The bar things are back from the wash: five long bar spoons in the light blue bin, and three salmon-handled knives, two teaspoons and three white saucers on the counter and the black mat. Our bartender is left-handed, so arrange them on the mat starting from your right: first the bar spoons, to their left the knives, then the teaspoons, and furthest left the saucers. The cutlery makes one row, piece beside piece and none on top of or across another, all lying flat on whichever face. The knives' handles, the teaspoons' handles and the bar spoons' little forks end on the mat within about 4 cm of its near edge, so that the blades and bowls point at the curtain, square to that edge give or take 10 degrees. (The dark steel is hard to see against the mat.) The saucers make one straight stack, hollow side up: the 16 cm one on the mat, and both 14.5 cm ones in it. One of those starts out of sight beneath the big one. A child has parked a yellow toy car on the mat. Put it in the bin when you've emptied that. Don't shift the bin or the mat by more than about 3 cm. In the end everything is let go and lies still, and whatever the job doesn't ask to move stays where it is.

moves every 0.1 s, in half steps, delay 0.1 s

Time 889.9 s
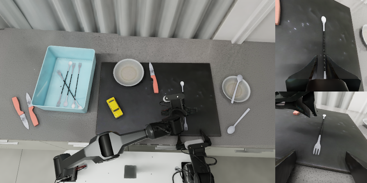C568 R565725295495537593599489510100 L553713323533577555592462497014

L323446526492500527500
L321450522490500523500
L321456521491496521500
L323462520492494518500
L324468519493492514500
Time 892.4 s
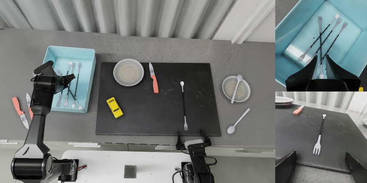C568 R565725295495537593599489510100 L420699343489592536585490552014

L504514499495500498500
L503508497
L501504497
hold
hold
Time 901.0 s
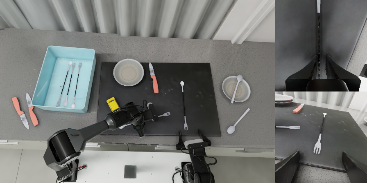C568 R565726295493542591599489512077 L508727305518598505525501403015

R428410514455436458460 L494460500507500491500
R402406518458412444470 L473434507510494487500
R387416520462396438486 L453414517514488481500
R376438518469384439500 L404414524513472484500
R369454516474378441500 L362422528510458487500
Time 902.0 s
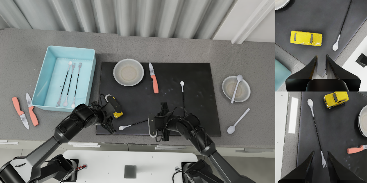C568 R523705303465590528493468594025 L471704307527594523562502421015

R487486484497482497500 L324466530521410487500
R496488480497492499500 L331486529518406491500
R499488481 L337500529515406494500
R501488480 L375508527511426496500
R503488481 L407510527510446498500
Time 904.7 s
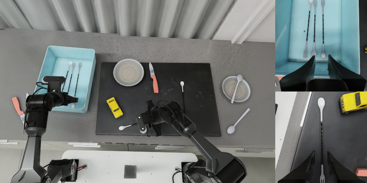C568 R515717306475597506475487596025 L423699332501591540600502494023

R490560506484494487500 L474502627493504499500
R497540497487496490500 L482498589
R500528494491496493500 L491490558
R503518492493496494500 L499478520
R503514492494496496500 L504470499
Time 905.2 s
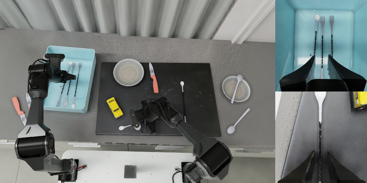C568 R513728308481598497473498596025 L417705357501594534600502493023

R505512491494496496500 L508466488
R505512491494498496500 L509464485
R505512491496498495476 L509466485
R505512491496498495476 L509466485
R504512499499500498489 L507468486
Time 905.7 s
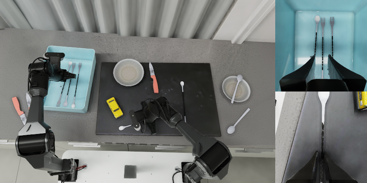C568 R513728306482598494471500596004 L418705357501594534600501493023

R504512500 L505474491
R504512500 L502484495
R504510500 L501494497
R504510499
R504510499
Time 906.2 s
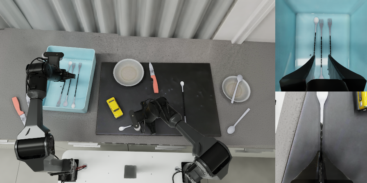C568 R513728307482598495471500596004 L418701355502593536600501492023

R504510499
R504510499
R504498500503500501497
R506484504506502504497
R506456504515502509497
R506426504523502514497
R507422501521500515497
R510434498518500512497
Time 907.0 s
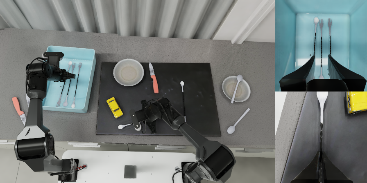C568 R512723308477597502472491596004 L418701355502593536600501492023

R510458498509500507497
R507472497506500504497
R507482497
R507484497
R507484497
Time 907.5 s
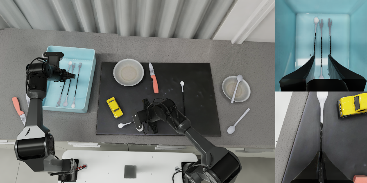C568 R512718308473596507472485595004 L418701355502593536600501492023

R506484498
R506488498
R506494498
R504496499
hold
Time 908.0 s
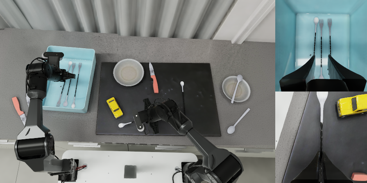C568 R513716308472596508473484595004 L418701355502593536600501492023

hold
hold
hold
R513500506498512501497 L500514504
R530502511497524499497 L500528506
R570504524494558500497 L502562514504500500500
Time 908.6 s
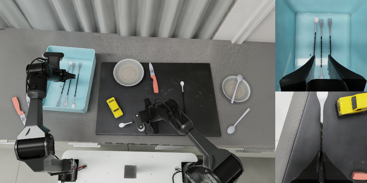C568 R514715308473596509475484595004 L418702355502593536600501492023

R605512531490586502497 L502590521507500501500
R633516541489612504497 L503604523507500501500
R646516547490624506497 L505606524
R650516552492632507497 L509592516497504499500
R653516553493632509497 L510574509491504499500
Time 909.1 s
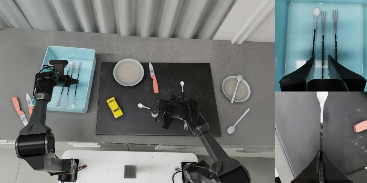C568 R538716315481596519540490591004 L418720357501592538600501494023

R654518555496632510497 L510552504489504500500
R655518554496632512497 L511540500491504499500
R645522549497620510497 L510530498491502499500
R633526548497606508497 L509528496491502499500
R595536537493572503497 L509528494491502499500
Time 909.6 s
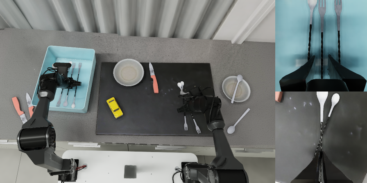C568 R571719325497597525599499516004 L418727358502594535600501493024

R562548527487544501497 L509526494491502499500
R534548514487520499497 L509526494491502499476
R521540509490508497497 L509526494491502499476
R514528507494504496497 L504526494492502501491
R513520506496502495497 L502526495492502501500
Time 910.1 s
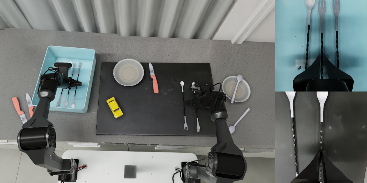C568 R578726327500599517600501497004 L419727358503594535600500492003

R511516506 L502524495492502501500
R509512505 L502524495494502500500
R509508505500500496514 L501510497498502501498
R509506505501500497512 L498498501501500502498
R507502506503500497508 L497472503507500501498
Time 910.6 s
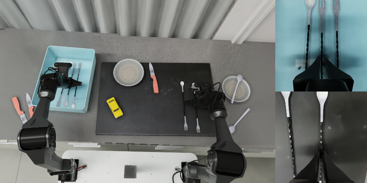C568 R578727327500599516600500497010 L419727358503594535600500492003

R507496506 L494448507514500503498
R502482506509500496500 L494412507512500504498
R499468507514500498500 L493378505512498502498
R499442492523504497500 L494360502507498501498
R501424476528508500500 L497360497
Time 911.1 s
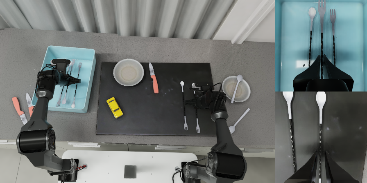C568 R579724327501598520600499496014 L419717359502593537600501491003

R519416434530520499500 L496388495
R532420399528532500500 L495414493
R538428386525540498500 L493444494
R537434388527542498500 L492460497
R530454419521534498500 L493468499505498502498
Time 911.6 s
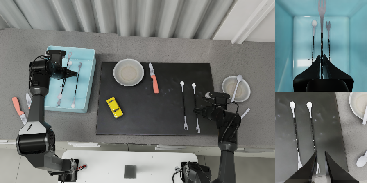C568 R584703309511590543597500476014 L420703359503593536600501491003

R523472445514524498500 L494470500507498501498
R514492477506514500500 L494472500507498501498
R509504496502506499500 L494474500507498501498
R505510507 L496476500507498501498
R506510509 L497482499
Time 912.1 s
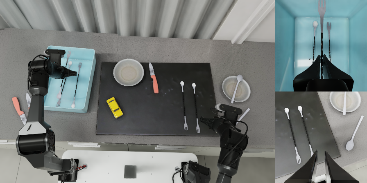C568 R587699301516587547594501466014 L419701359502593537600501492003

R506508510 L497490499
R506508510 L498496501
R504508511
R504504509
R503502507
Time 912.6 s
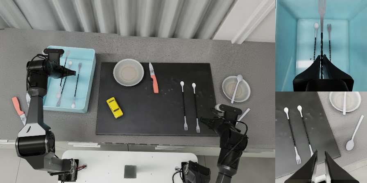C568 R587699301517586547594501466014 L419699359501592539600502492003

R502502506
R501502504
hold
hold
hold
